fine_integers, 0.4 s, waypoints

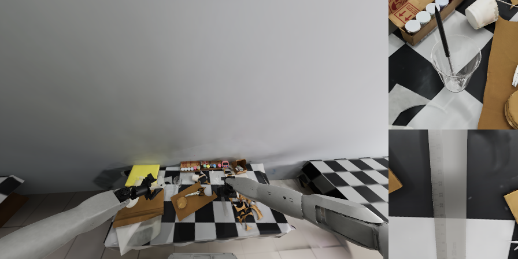R 457 -170 78, -1 -1 -100, 3 -100 1, 84. L 474 299 229, 54 -61 -58, -75 -66 -1, 79. Base. Camera 156 60 973, 77 0 -64, 0 -100 0
45661,-17049,7755,31340,447,-151,8372,47365,29881,22904,22828,-10362,11755,7901,0,0,0

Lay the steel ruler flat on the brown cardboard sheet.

45849,-17031,7860,31347,441,-105,8207,47369,29887,22904,22842,-10352,11754,7986,-1,0,3
